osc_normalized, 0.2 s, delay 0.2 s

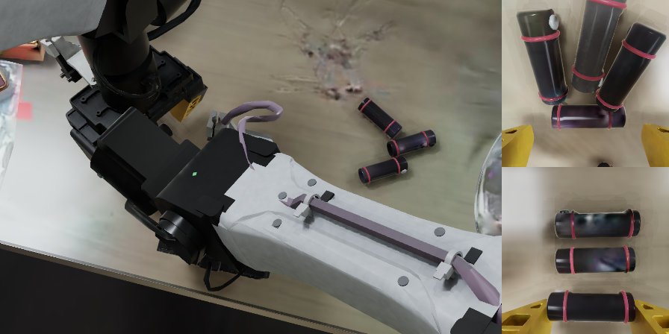R 216 46 30, 25 -1 -97, -1 -100 0, 50. L 305 148 33, -7 -11 -99, 84 -54 0, 74. Camera 2 0 703, 40 5 -92, 21 -98 4

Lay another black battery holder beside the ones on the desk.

[0.002, 0.000, -0.002, 0.000, 0.000, 0.000, 0.15, -0.001, 0.001, -0.030, -0.002, -0.004, 0.000, -0.56]
